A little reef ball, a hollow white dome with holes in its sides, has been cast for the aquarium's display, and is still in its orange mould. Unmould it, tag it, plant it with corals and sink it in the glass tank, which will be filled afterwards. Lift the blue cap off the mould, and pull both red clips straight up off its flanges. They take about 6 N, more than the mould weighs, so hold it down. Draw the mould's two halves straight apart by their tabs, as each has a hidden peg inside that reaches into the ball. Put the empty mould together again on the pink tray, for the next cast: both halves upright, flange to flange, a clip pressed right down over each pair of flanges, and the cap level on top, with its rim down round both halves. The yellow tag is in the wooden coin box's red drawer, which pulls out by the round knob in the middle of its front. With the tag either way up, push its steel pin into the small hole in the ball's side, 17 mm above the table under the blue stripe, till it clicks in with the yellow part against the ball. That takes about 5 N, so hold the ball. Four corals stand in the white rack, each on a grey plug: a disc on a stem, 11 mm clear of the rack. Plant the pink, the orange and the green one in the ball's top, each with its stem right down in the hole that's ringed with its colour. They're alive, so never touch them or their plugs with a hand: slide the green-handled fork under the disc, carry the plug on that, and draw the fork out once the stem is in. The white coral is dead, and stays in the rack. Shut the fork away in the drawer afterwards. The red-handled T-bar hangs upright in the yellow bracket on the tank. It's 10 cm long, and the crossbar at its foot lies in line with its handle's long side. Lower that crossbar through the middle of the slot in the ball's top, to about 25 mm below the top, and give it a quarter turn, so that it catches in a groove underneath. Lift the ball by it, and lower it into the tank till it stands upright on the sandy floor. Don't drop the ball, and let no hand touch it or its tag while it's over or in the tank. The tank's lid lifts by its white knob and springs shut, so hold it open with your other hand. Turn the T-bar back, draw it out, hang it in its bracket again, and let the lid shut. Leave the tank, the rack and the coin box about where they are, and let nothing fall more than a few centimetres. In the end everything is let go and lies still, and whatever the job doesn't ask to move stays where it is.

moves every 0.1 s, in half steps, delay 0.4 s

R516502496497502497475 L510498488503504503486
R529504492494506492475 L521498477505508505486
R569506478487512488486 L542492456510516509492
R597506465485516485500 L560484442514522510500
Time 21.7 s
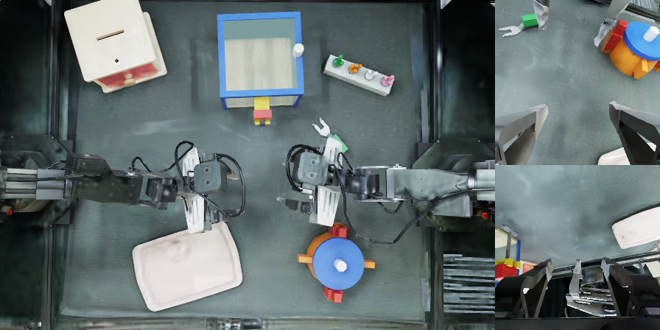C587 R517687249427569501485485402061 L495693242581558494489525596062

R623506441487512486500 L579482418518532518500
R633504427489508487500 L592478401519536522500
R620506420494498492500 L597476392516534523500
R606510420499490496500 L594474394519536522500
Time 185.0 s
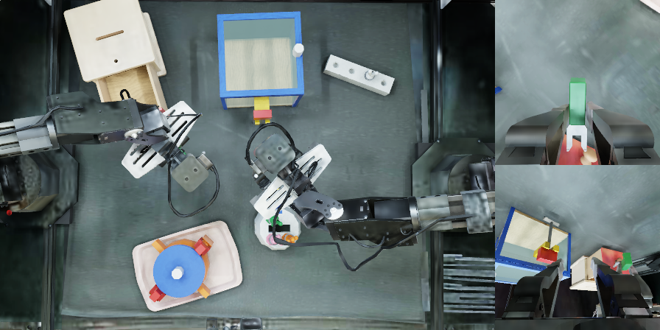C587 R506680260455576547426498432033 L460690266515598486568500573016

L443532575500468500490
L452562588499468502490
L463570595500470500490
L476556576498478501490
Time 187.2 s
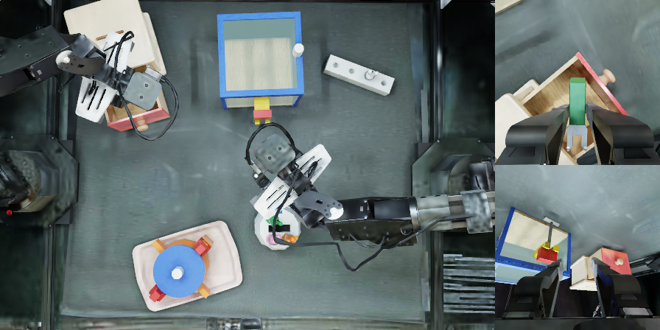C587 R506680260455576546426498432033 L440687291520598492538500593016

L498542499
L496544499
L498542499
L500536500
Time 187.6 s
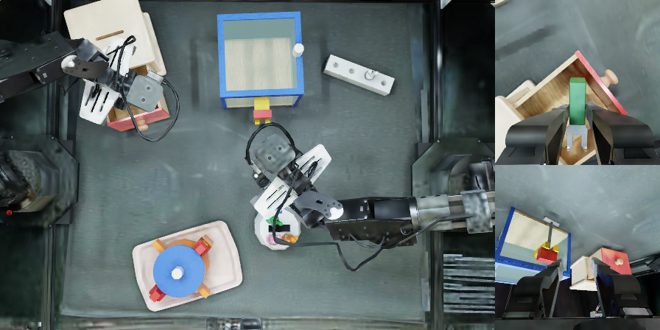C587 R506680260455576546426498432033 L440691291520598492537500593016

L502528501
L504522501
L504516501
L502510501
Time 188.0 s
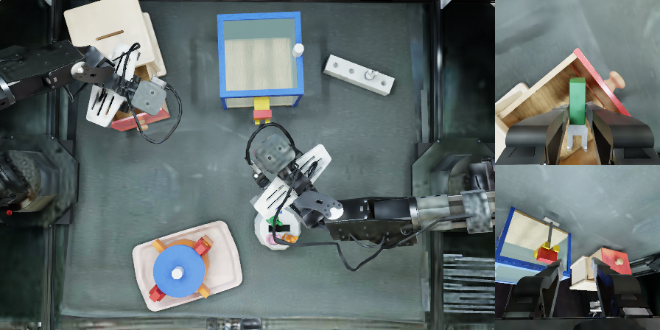C587 R506680260455576546426498432033 L440699291520598492537500593016

L499506498
L499502498
hold
hold
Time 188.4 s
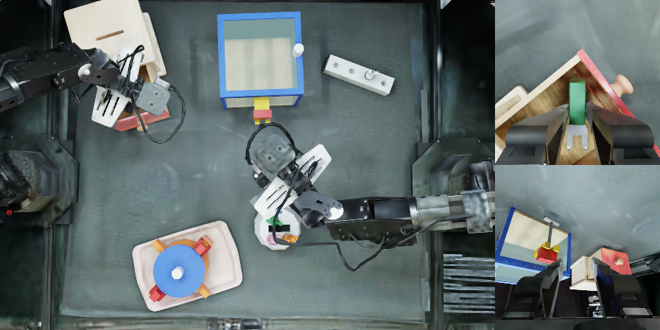C587 R506680260455576546426498432033 L441703291520598492537500593016

R500500500500498500496 L498500499500500500514
L499500498500498500509
L499500498499498502505
hold
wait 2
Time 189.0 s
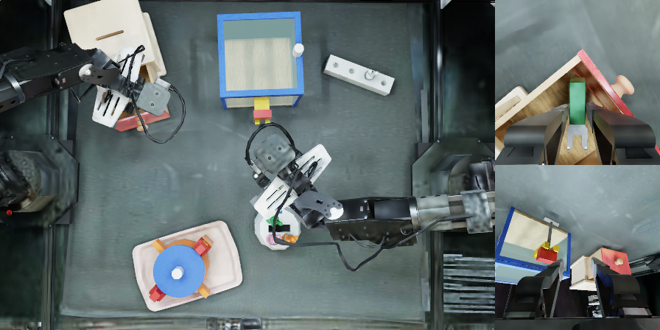C587 R506680260455576546427498432031 L441703291520598492537500593021

R501502511498488499500 L502484501
R500500523498476499500 L502470501
R496498543498462499500 L504448501
R495496555498452499500 L508430502
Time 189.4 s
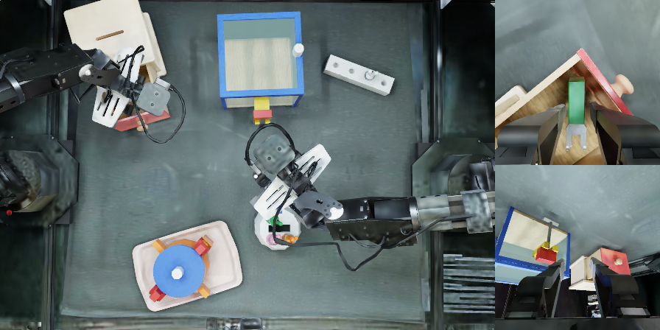C587 R506681260455576546427498432030 L440703291519598492536500593024

R496496553496454501500 L508422500508482492500
R497496547493460502500 L509420496512464487500
R496498536493466502500 L508430492518442482500
R495498532491470504500 L508442486521430479500
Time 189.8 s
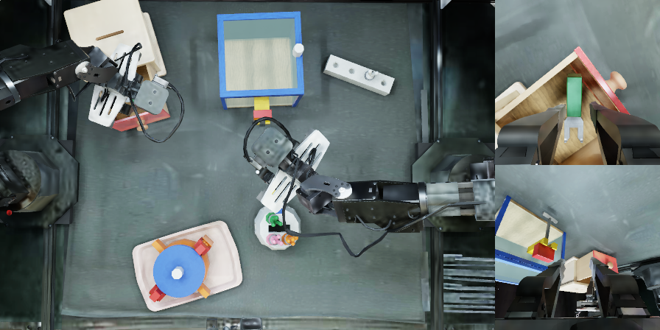C587 R506681264449578537443501418030 L440699291518598491536502593024

R494496529491474504500 L507464481522428479500
R494496529491476504500 L504478478522434481500
R493500533491472504500 L504492478521440483500
R490502537491468504500 L504498478521444485500
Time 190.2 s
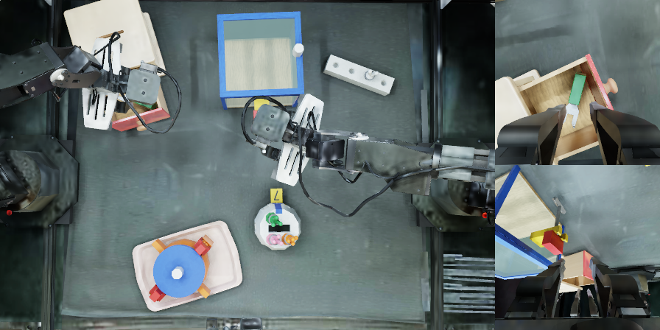C587 R507681272442579521469503405030 L441687289525597504507494600024

R488502534491476504500 L506506479518446486500
R487498530491484504500 L507510477518448486500
R487498515493492504500 L503518476518446486500
R489494509495500503500 L503526476520444489500
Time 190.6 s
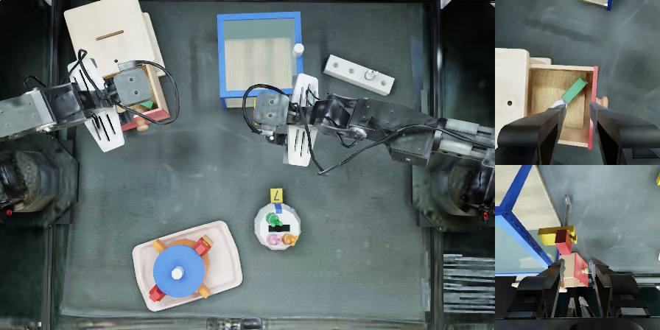C587 R508682278440580507492503400030 L442684285529592528460485590024

R488492507 L501534475522438489500
R490492506 L499538475522432489500
R492494506 L499546475522428488500
R490492506 L503548476525422486500
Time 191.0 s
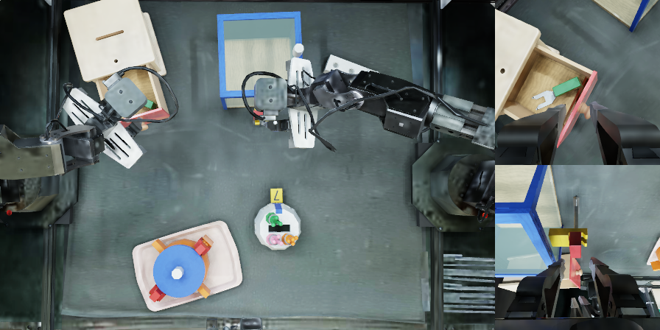C587 R507683282440580498503500400030 L444686280524585546427485567024

R493496504 L506548479525420484500
R497498503 L505550481523420484500
L503540488518436486500
L502530494515452492500
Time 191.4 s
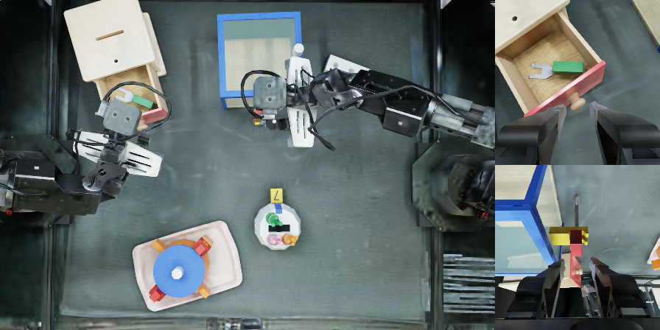C587 R507683282439579498503500400030 L445694275506578562404489524023

L502512499509476496500
L502504501504492499500
hold
L503496503
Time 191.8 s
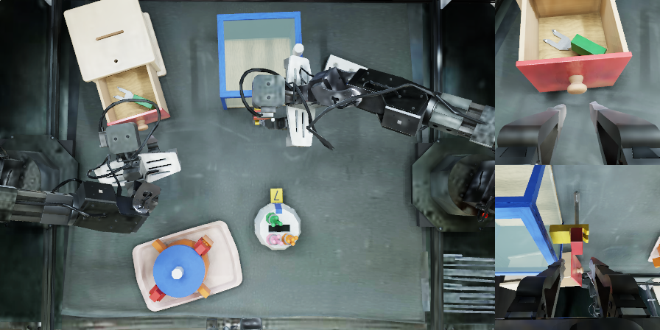C587 R506683282439579498502499400030 L446703272483571568403499477023

L501496502
L503496503
L501496502
L501498502
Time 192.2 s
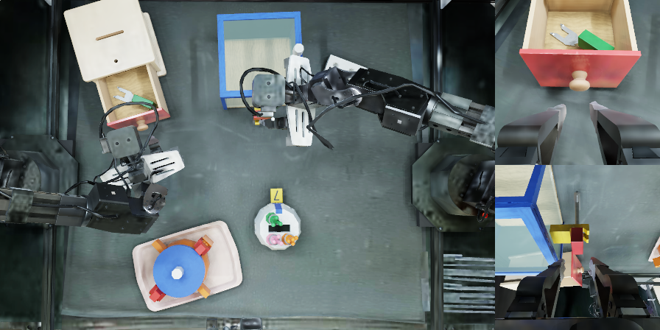C587 R506683283439579498502499400030 L446704272479570568405501470023

L502498501
hold
hold
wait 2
L500500500500500500477
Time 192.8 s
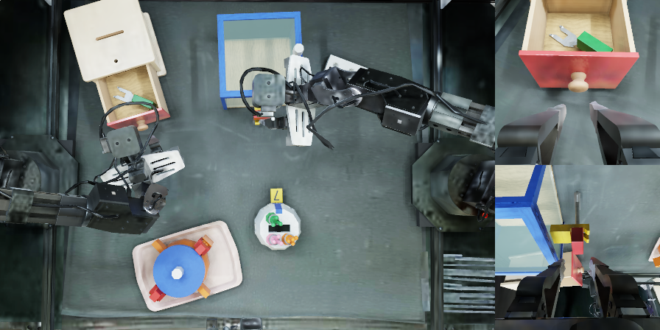C587 R506683283439579498502499400030 L446704272479569569405501470023

L500500500500500500477
L500500500500500500490
hold
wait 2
L498504508
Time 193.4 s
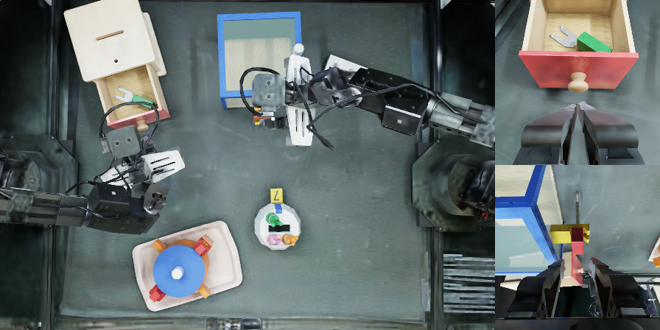C587 R506683283439579498502499400030 L446704272479569569405501470000

L495508517
L493510525
L486510529
L480508540
L478504550
L474502563
L472500571
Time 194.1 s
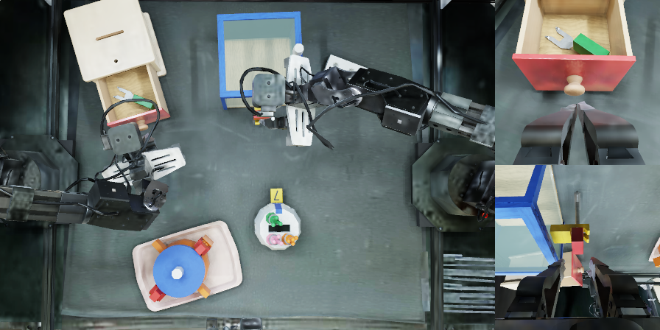C587 R506682283439579498502499400030 L447704274481570569404502471000

L471498573
L469498572
L471500567
L472500563
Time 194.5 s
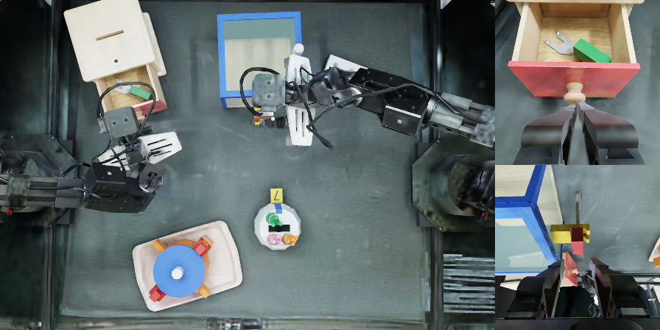C587 R506682283439579498502499400030 L444705281480569569404502471000

L479498546
L482498534
L485498523
L486500519
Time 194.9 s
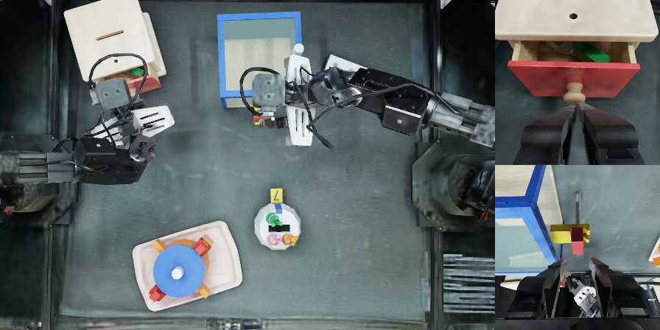C587 R506682283439579498502499400030 L440705294480569569405502470000

L490500512
L490500507
L493500504
L491500504
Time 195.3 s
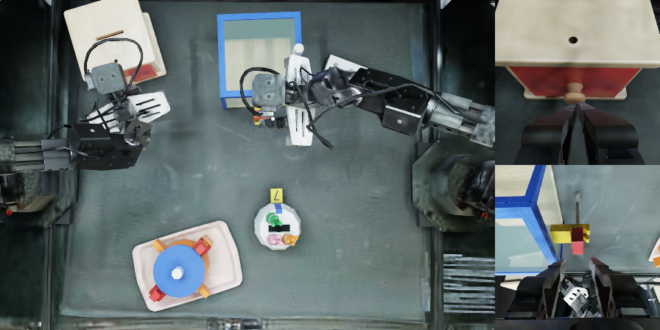C587 R506682283439579498502499400030 L439705300479569569405502470000

L491500504
L491500504
L491498504
L491500504
L493500504
L495500503
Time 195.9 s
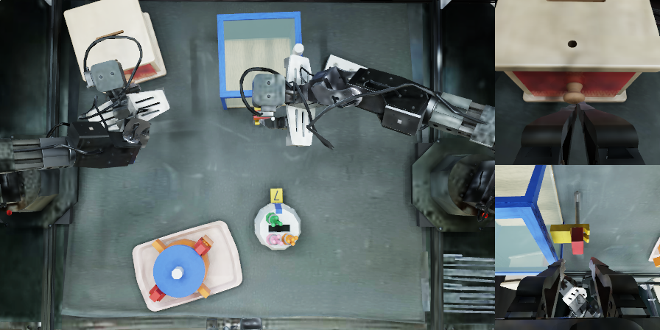C587 R506682283439579498502499400030 L438705301480569569404502470000

hold
hold
hold
hold
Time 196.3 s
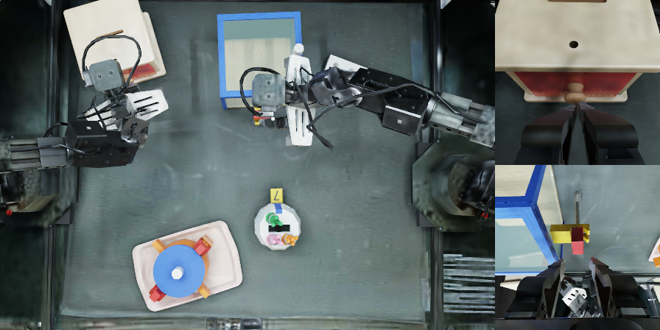C587 R506682283439579498502499400030 L438705301480569569404502471000

hold
R500506500 L503494488502500501540
R500514500 L507488477502500501540
R500526500 L516484465500502500529
R503540497 L525482457499504498510
R505538495 L528486466499506496500
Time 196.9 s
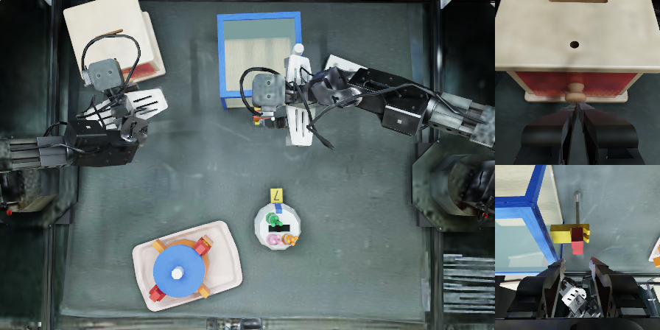C587 R506682283439579498502499400030 L437705301479569569405501470005

R505534495 L525490478499506496500
R505522495 L522494488499504496500
R506516493 L522494489499504496500
R508514494 L522494489500506494500
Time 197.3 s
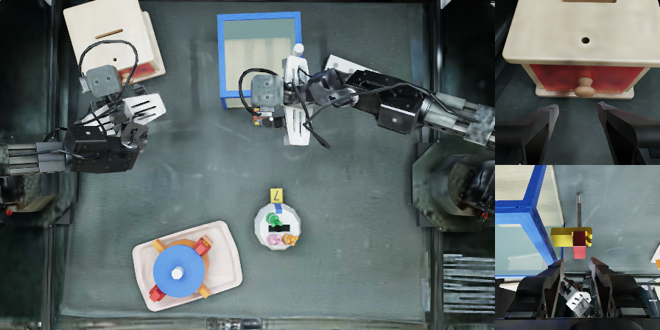C587 R505685283438578498502499400030 L436703298476568569405499468039

R508512494 L520496489501506496500
R508512494 L517496490501504496500
R506510493 L512498495
R505508495 L506498500
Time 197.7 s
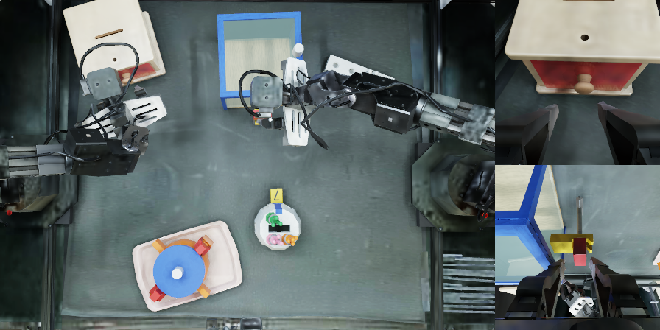C587 R505688283438578499501499400030 L437703297476569569405499468040

R503506497
R503504497
hold
hold
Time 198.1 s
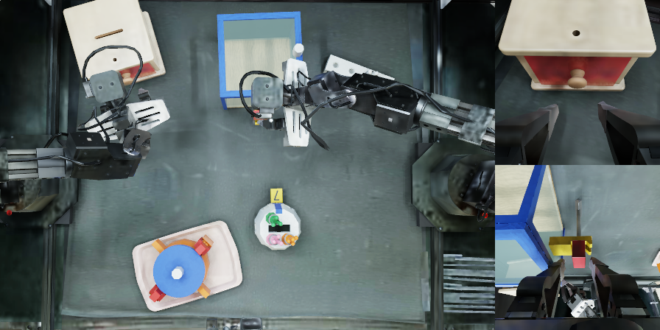C587 R506688283438578498501499400030 L439702296479569569405500470040

hold
R500500500500498500470
R500500500500498500470
R498500499500500500484
R498500499500500500486
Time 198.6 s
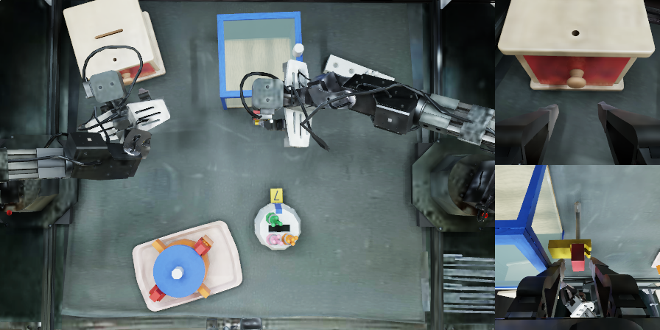C587 R506689283439579498502499400030 L439702296479569569405501470040

R499500502500500500486
R499498502500500500486
R499490502 L508490502496502499500
R498480499 L517480505492504498500
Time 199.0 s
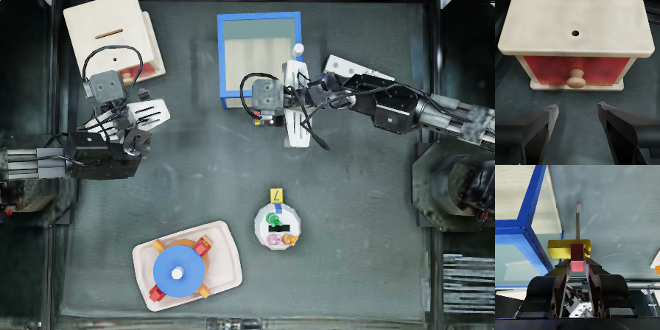C587 R506689283439579498502499400015 L439702296479569569405501470040

R498480491 L545454511483510493500
R495476480 L564432518477514492500
R497478466 L583422523471524494500
R498482454 L593420524470530496500
R500480456 L601428526469540498500
R500472463 L609438527469546500500
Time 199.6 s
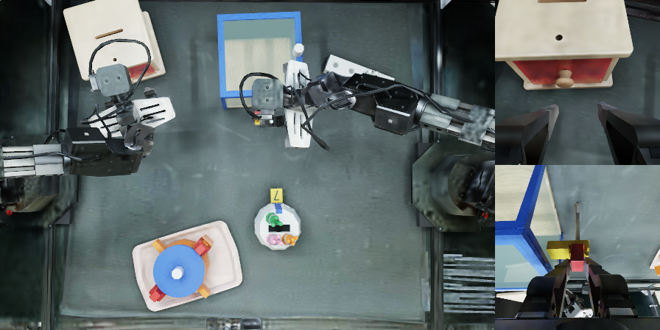C587 R507689282440580497502498400015 L443699295481572567403499474040

R501438482 L615450528471556500500
R500408492 L619458529473562501500
R496380499 L622466530475570499500
R494364500503498505490 L624472533478574498500
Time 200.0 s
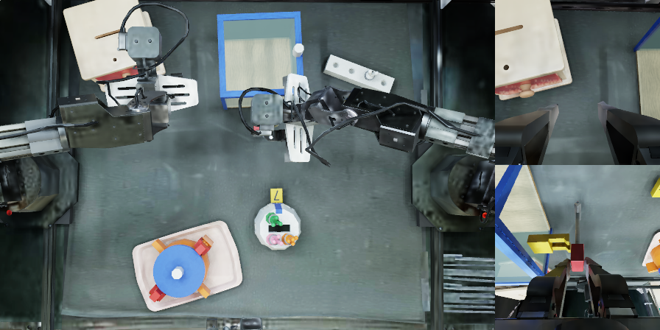C587 R506686275440580497502498400015 L461685299495584553400495499040

R497378489502498507490 L624480531483578493500
R501394475504498507490 L626484531487582488500
R510432441502500507490 L629484530492584483500
R515458411502498509490 L629482530496586478500
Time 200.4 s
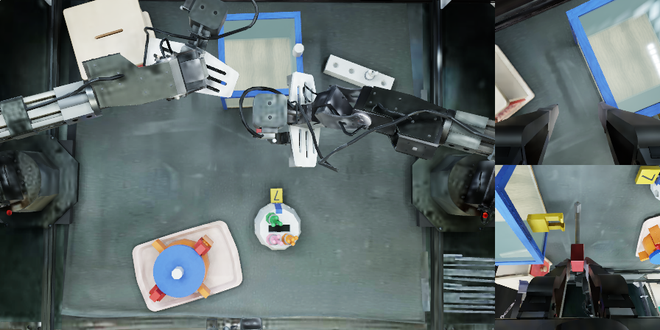C587 R507673273441580497502497400015 L480679302510593537410493542040

R524482378502498509490 L622480530502584471500
R533500360502498509490 L619478527505582468500
R535506352504496509490 L593472524507560469500
R535510354504496509490 L567470519507542475500
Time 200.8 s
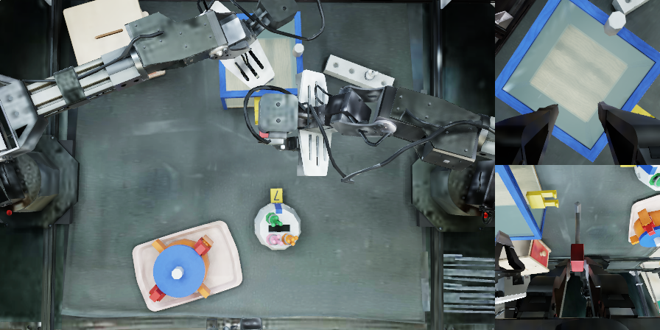C587 R508660269439579497501497400015 L498679305525595520439499579040

R529510381504496509490 L537470515505520483500
R523510405506496508490 L518470509502506486500
R511524447505498505490 L508472508501500490500
R504538472505496505490 L506472508502500492500
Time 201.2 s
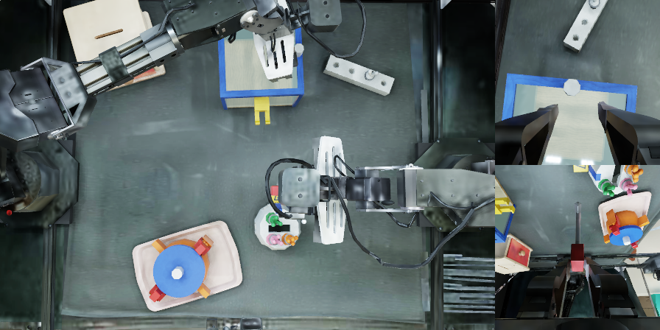C587 R514659242436577497500495400016 L518680309543590503490502599040

R498550491 L502474509502500492500
R495554495 L504474509502500492500
R495550495 L502474507502500492500
R497546495 L501476504
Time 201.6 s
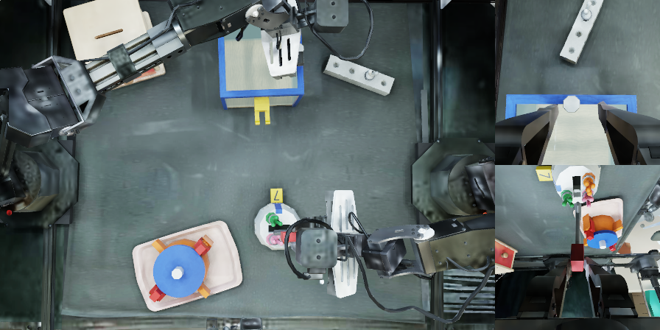C587 R518661226434575496501495400016 L521680310546589501496502600040

R497526495 L501478502
R499512496 L500484500
R499504496 L498488499
R499504496 L500494500
